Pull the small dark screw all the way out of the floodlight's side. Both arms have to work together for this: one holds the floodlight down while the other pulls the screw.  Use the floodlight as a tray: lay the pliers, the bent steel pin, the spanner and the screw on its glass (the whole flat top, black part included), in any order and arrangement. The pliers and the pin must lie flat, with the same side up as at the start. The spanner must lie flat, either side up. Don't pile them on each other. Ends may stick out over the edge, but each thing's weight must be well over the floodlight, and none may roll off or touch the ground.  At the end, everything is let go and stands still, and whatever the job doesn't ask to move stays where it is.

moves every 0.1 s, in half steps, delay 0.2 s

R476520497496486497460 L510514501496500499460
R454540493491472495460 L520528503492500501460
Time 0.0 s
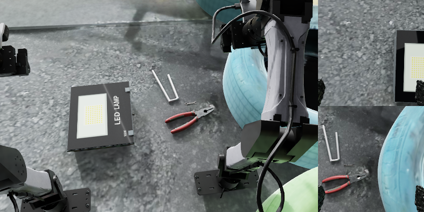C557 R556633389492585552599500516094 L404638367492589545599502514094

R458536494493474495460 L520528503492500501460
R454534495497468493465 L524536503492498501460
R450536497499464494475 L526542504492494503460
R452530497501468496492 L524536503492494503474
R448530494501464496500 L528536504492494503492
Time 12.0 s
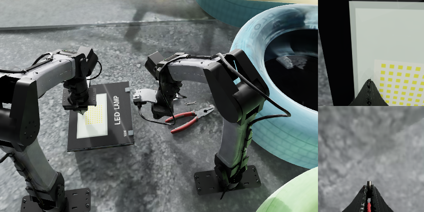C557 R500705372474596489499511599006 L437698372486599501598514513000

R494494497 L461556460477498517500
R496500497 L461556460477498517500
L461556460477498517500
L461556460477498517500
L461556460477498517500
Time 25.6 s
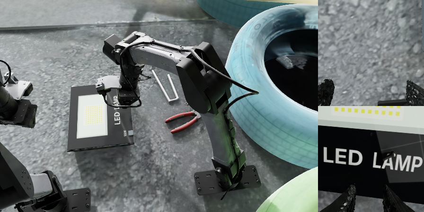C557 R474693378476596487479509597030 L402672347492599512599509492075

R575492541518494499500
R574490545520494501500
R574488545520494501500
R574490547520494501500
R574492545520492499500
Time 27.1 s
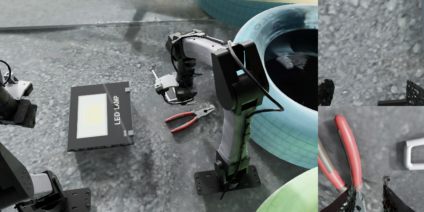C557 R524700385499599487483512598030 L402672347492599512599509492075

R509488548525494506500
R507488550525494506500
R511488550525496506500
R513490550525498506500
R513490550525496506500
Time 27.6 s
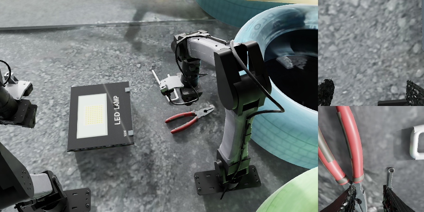C557 R528700385501599487481513597030 L402672347492599512599509492075

R511490550525496506500
R505488549525496506500
R501488547525496506500
R497486546525496508500
R495486546525496508500
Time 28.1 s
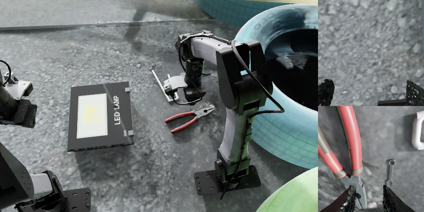C557 R531701386502599487482513598030 L402672347492599512599509492075

R495486546525498508500
R495486546525498508500
R496488542521498507500
R495494534518498505500
R495500523512498504500
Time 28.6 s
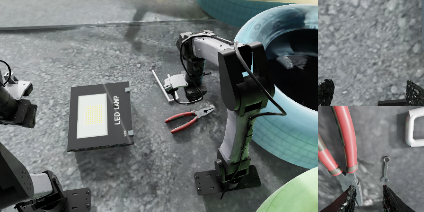C557 R531700388500600492481508598030 L402672347492599512599509492075

R496500516506500501500
R497498508
R497498504
hold
hold
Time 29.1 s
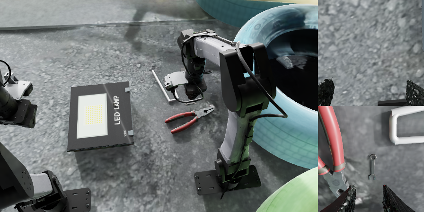C557 R531699392499600498480502598030 L402672347492599512599509492075

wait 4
R500522502500500500494
R504542501500500500494
R504548501
R505558493
R505560491
R507560491
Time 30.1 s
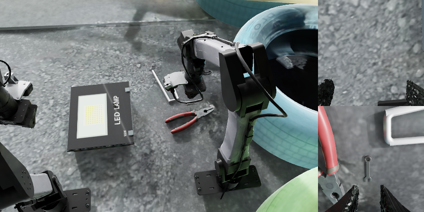C557 R530701393498600501480499598025 L402672347492599512599509492075

R507556491
R507550491
R508540489
R508538487494502499500
R508540487494502499500
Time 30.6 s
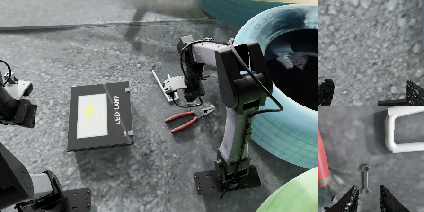C557 R530708394498600501480498598025 L402672347492599512599509492075

R508544485492502499500
R509546483492502499500
R509538483492502499500
R509532483492502499500
R508528485492502499500
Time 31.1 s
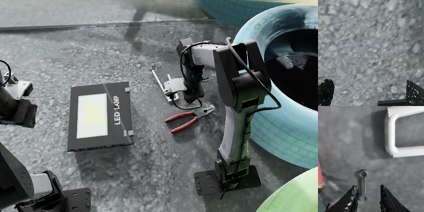C557 R530710394498600502480498598025 L402672347492599512599509492075

R509528483492502499500
R509526483492502499500
R509526483492502499500
R509522483492500499500
R506514489
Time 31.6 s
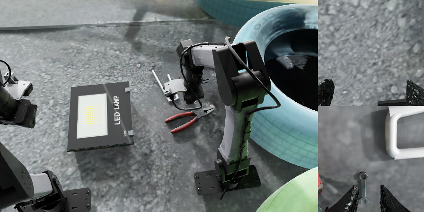C557 R530711394498600502480498598025 L402672347492599512599509492075

R501506496
R503506496
R503504496498500500475
R503504496498500500475
R501506494498500500491
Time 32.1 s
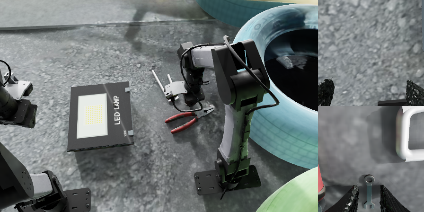C557 R531714393499600500481500598017 L402672347492599512599509492075

R501506496
R501504496
R501504496
R501504496
R501504496
R501504496
R501504496
R501504496
R501504496
R501504496
R501504496
R499468496
R495430495500498500497
R468394495502496502497
R441360499505494507497
R417370500507494507497
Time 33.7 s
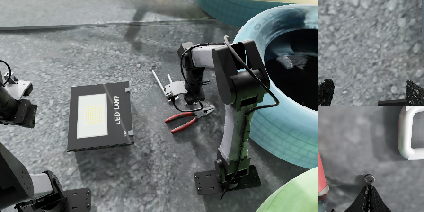C557 R531712392499600498481502598004 L402672347492599512599509492075

R405400486503494507497
R407432474497498506497
R435452472495500503497
R432460480495502505497
R424468483495502505497
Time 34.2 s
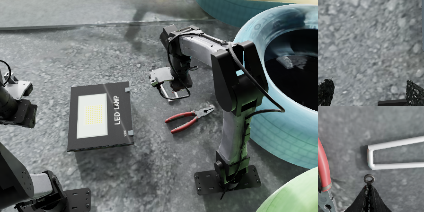C557 R517696395496600505475495597004 L402672347492599512599509492075

R405466486497500506497
R421468486499500506497
R423466485499500506497
R423466487497500506497
R407464488499500506497
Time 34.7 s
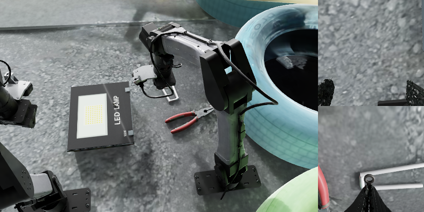C557 R503693395494600506474493596004 L402672347492599512599509492075

R421466484
R426466481497500506497
R424466483497500504497
R409464487499498506497
R426470481
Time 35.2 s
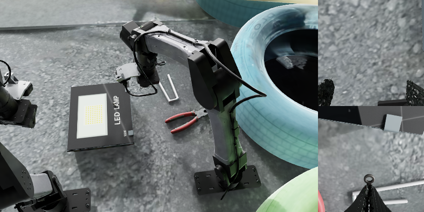C557 R489690395492599507473491596004 L402672347492599512599509492075

R429470477
R428466481497500504497
R411464485499498504497
R430470480
R439492475500498502497
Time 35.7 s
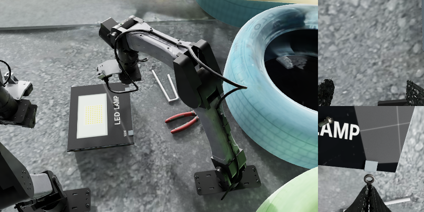C557 R473687396488599509471488595004 L402672347492599512599509492075

R449510476
R446516482500500500497
R453506487
R470506487
R481502491
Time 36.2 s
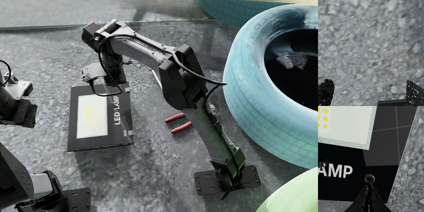C557 R462691395488599508469489595004 L402672347492599512599509492075

R483506493503500507497
R485510492
R483504493503500505497
R482496497505500505497
R482496495
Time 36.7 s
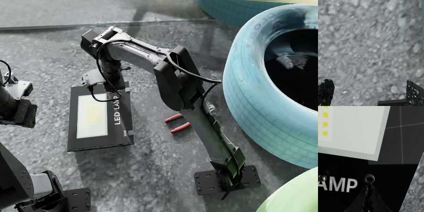C557 R462696393490599506469491595004 L402672347492599512599509492075

R487502492502500502497
R487502490500500500497
R485496494
R485496494
R485494494
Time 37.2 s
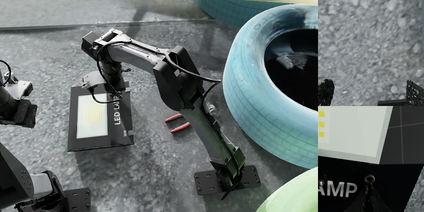C557 R462698393490599506469491595004 L402672347492599512599509492075

R482494495
R482494495
R485494494
R484494496
R486494496
R488494496
R492494497
R496494499
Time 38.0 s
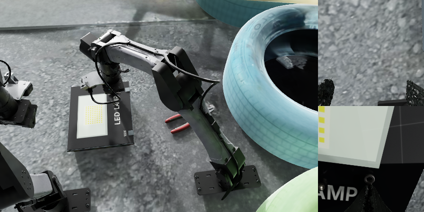C557 R461698393491599507469491595004 L402672347492599512599509492075

R498494502
R500496502
hold
hold
hold
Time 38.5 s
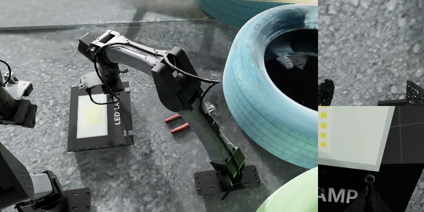C557 R460698392490599507469490595004 L402672347492599512599509492075

R502498500500500502517
R502498500500500502517
R502498500500500500513
hold
hold
hold
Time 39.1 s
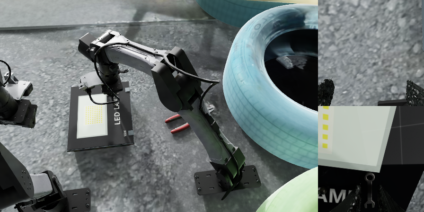C557 R460698392490599507469491595019 L402672347492599512599509492075

R504464501
R506430501500502500500
R521426507498518502500
R544444506492534497500
R572484505485548492500
R583490510485554494500
R583494512488558496500
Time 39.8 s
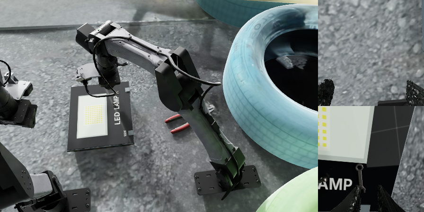C557 R459690395487599509477488597019 L402672347492599512599509492075

R577490509490558499500
R567484514494558501500
R560484519495558503500
R560488521497558504500
R561490523498558502500
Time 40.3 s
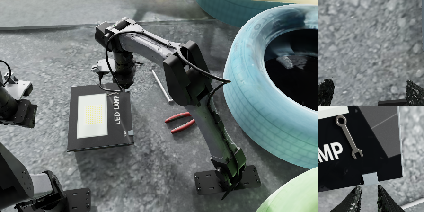C557 R474693397494600503510498599019 L402672347492599512599509492075

R559490523500558502500
R557488525502558502500
R559490523502558502500
R559488523502558502500
R561490525502558502500
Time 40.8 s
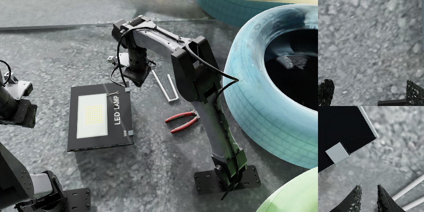C557 R485696401497600501544500590019 L402672347492599512599509492075

R561490525502558500500
R561492523502556500500
R559492523502556500500
R542488514502540500500
R536484515504538501500
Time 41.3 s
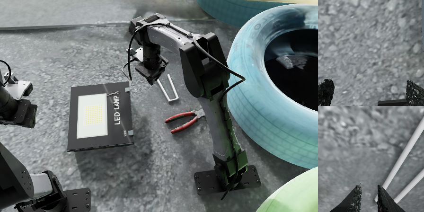C557 R496698405499600500570501572019 L402672347492599512599509492075

R535484511504534499500
R537488511504534499500
R535486509504528499500
R531484511504524499500
R527482510504522499500
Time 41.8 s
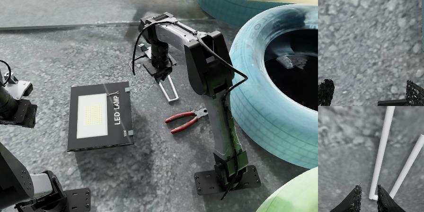C557 R503700408500600499585501552019 L402672347492599512599509492075

R527482508504520499500
R527484508504520499500
R529484508504520499500
R527486506504518499500
R522484503504512499500
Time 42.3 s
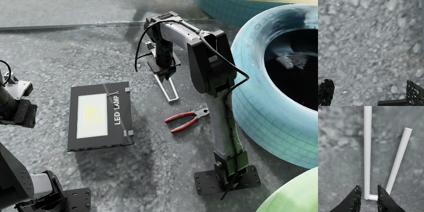C557 R506700410500600498591501542019 L402672347492599512599509492075

R516484502504508499500
R512482502504506499500
R512482502504504499500
R512480502504504499500
R512480502504504499500
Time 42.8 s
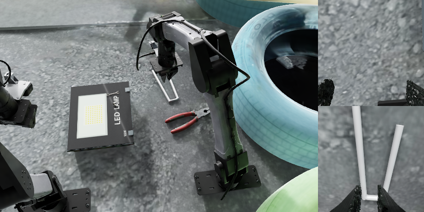C557 R508701410500600498593501537019 L402672347492599512599509492075

R510482501
R508488499
R507496497
R505502495
R505504497
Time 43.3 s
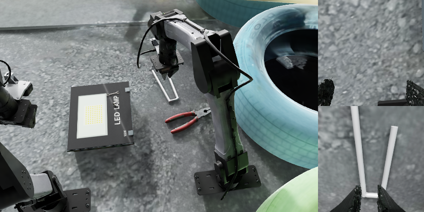C557 R509698411499600500594501535020 L402672347492599512599509492075

R505502497
R505502497
R505502497
R505502497
R503502496
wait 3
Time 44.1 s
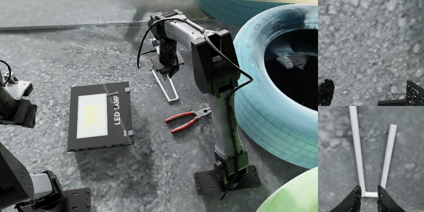C557 R509698411500600500594500535020 L402672347492599512599509492075

R500524498500498500540
R500544500500498500540
R497544504500498500537
R489540519508498503517
R486542524510498503508
R489548521508498503500
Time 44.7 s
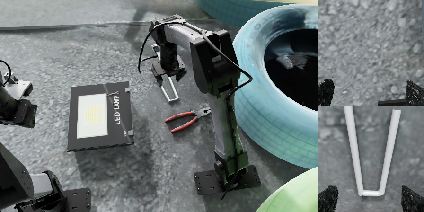C557 R511702407502600496594499535067 L402672347492599512599509492075

R487546520506498503500
R487544522506498503500
R487540520
R490544515
R490548513
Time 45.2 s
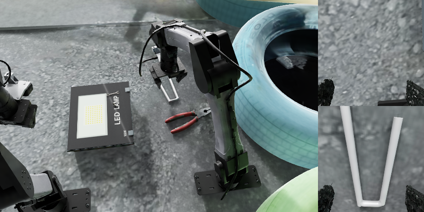C557 R510706409501600499594499535075 L402672347492599512599509492075

R490550513
R490550513
R490544513
R490538513
R490534513
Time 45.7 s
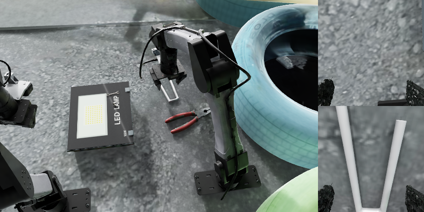C557 R510709409501600499594499535075 L402672347492599512599509492075

R490534511
R492534511
R493534509
R493528507
R495516505
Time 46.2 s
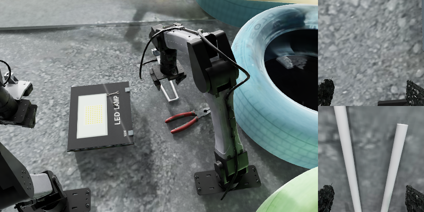C557 R510710410501600500594499535075 L402672347492599512599509492075

R495504505
R495498503
R496498499
hold
hold
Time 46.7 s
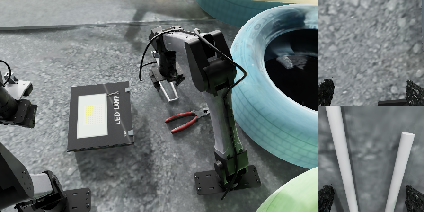C557 R510713410501600500594499535075 L402672347492599512599509492075

R500498500500500500460
R500498500500500500460
R500498500500500502460
R498498500500500502460
R498498498500500502460
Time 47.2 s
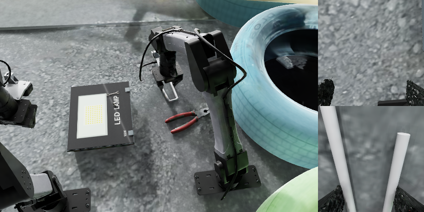C557 R510713411501600500594499535052 L402672347492599512599509492075

R496498497500500502460
R496464497
R495430495
R481394479500504502490
R467364465502508502490
R450372442502510502490
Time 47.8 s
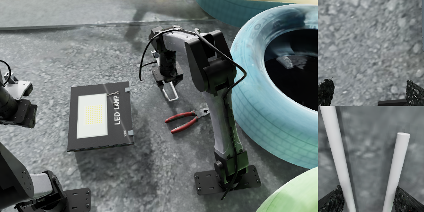C557 R510712410501600499594499535052 L402672347492599512599509492075

R440388425504512503490
R443412419502512502490
R447434419500514502490
R454448416498516500490
R456456415498518500490
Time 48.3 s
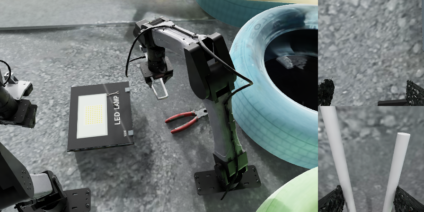C557 R499698402500600501594499534052 L402672347492599512599509492075

R452456412498518500490
R452454416500518502490
R451452418502518502490
R453454418500518502490
R456454417500518502490
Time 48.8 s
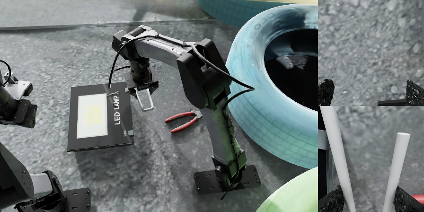C557 R487695388501600501595499530052 L402672347492599512599509492075

R456454417500518502490
R453450418502518502490
R451448420501518504490
R448444426501518504490
R446450429501518506490
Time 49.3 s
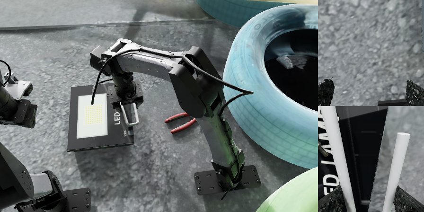C557 R475695372502600500597498526052 L402672347492599512599509492075

R447460432501518504490
R457476433500518502490
R473484450498516500490
R487504468498514498490
R494516485498512498490
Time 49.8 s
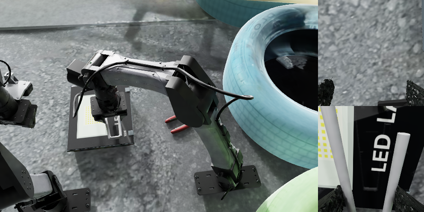C557 R464690359499600502598501521052 L402672347492599512599509492075

R496522489498510498490
R494528489498508498490
R492528489500506500490
R492518489
R493514491
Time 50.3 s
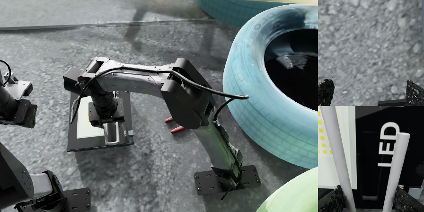C557 R463693357500600501599499517052 L402672347492599512599509492075

R493512493500504502490
R495514493
R497514493498504498490
R499516494
R497510493
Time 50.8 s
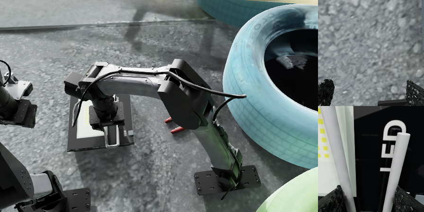C557 R463697356501600501599499516052 L402672347492599512599509492075

R497502493
R497502493
R497502493
R497502493
R497502493
R497502493
R497502493
R497502493500504500515
R497502493500504500514
R497502493500502500513
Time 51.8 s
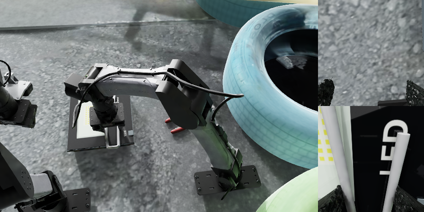C557 R463699356502600501599498516052 L402672347492599512599509492075

R497502493
R499502496
hold
R502472500
R502442500
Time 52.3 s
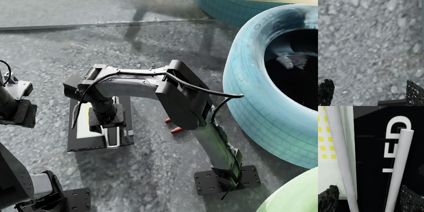C557 R463699355502600501599498515065 L402672347492599512599509492075

R502436500
R520422503504500501500
R544418504507500497500
R557404508510500497500
R574396521514500500500 L510502503500502500500
